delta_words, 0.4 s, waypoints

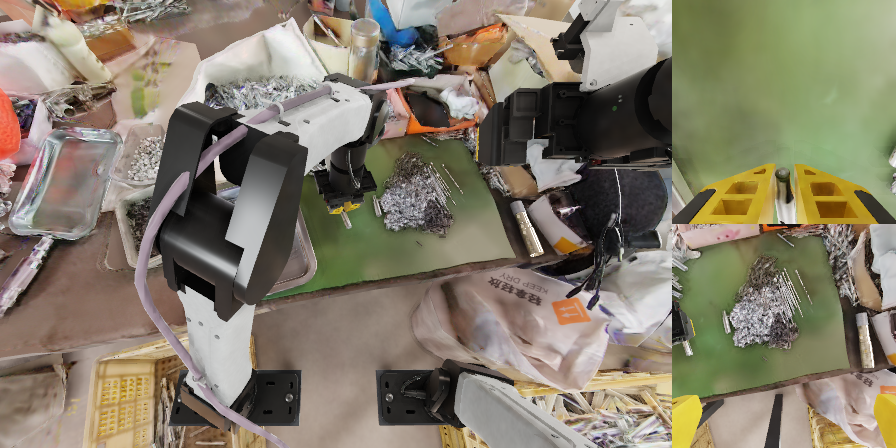R 228 244 216, 3 88 48, 100 -2 -2, 94. L 14 501 283, -5 100 -8, 96 7 27, 9. Camera 550, 0 90 44, 100 0 0

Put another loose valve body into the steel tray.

R right 0 tipaway 0 L left 100 up 20 near 61 tipaway 4 ccw 1 tipright 2 close 4
